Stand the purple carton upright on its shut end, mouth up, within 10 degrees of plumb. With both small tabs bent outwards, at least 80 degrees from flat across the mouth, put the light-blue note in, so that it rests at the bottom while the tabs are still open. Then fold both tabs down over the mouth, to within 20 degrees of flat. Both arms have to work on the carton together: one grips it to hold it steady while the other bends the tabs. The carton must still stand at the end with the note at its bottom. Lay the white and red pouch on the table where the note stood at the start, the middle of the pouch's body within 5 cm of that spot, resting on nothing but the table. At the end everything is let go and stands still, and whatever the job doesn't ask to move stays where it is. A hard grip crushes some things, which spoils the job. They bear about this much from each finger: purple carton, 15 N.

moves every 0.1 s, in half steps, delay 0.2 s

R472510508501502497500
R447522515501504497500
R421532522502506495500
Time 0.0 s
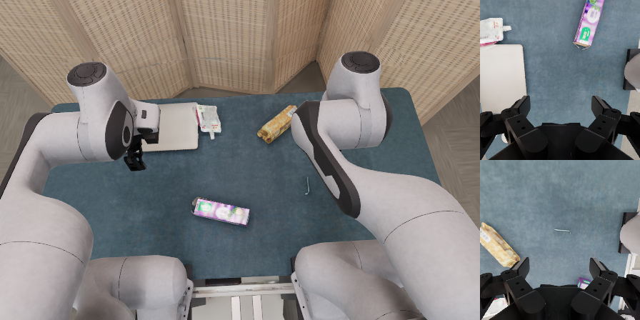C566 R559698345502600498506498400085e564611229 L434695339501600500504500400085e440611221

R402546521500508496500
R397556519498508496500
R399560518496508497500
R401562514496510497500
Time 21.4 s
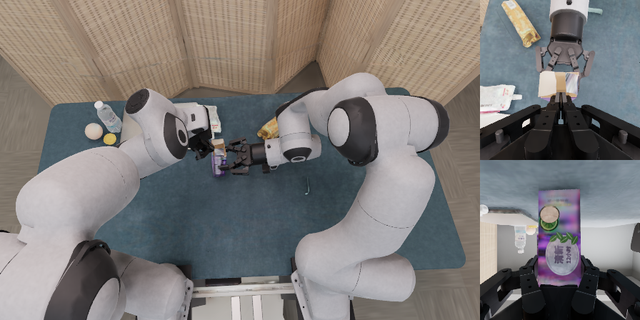C566 R482746357402518495505500400054e568626319 L477722356539591509516503401001e436603252

L497496495
L497496495
L497496495
L497496495
L497496495
L497496495
L501494497500500500540
L504490498500500500540
L506486499500500500540
L509484500497500499531
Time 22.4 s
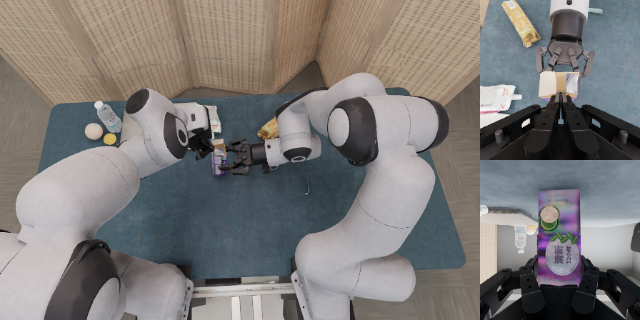C566 R482746357402518495505500400054e568626319 L477722356539591509516503401009e436603252

L511484499497500499518
L510484497497500499505
L493480495499502494500
L475476491500502487500
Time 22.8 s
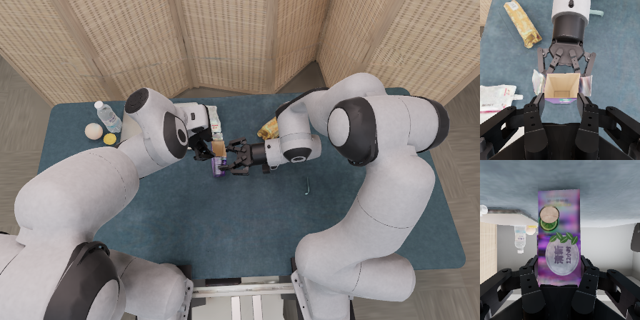C566 R482747357402518495505500400054e568626319 L477721356540591510518503402046e436603251

L464484492502504474500
L456494494505508463500
L460514494506510456500
R501500502 L472532495506510452500
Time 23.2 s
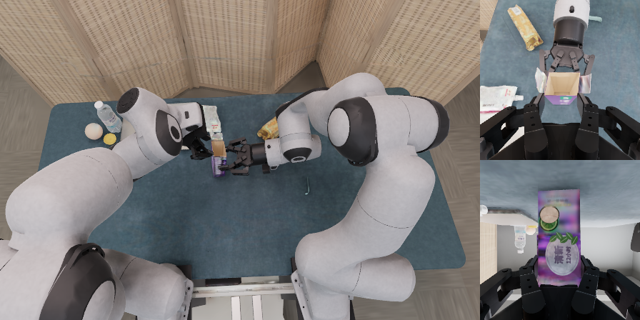C566 R482747357402518495505500400054e568626319 L475719356546588510518502402046e434603250

L486546499506512452500
L494560506504512452500
L495572512503514455500
L494578519503514455500
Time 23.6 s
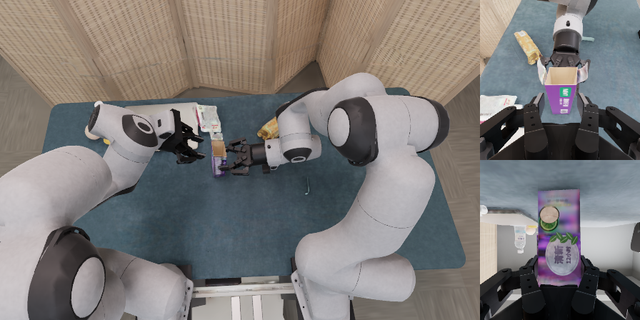C566 R482747357402518495505500400054e569626319 L470721355568573513516502401046e431603254

R500500504 L493580524502512458500
R500500504 L492578527503512462500
R500500504 L489572526502510470500
R500500504 L488562524503508476500
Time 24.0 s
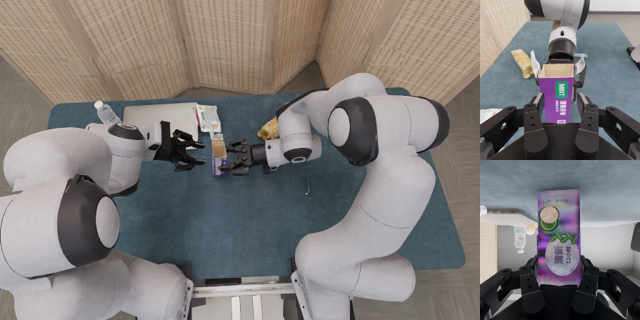C566 R482747357402518495505499400054e569626319 L471729354584553511512501401046e433605270

R500500504 L489550522505506479500
R500500504 L490540519504506482500
R500500504 L491532516505504484500
R500500504 L492528515503504485500
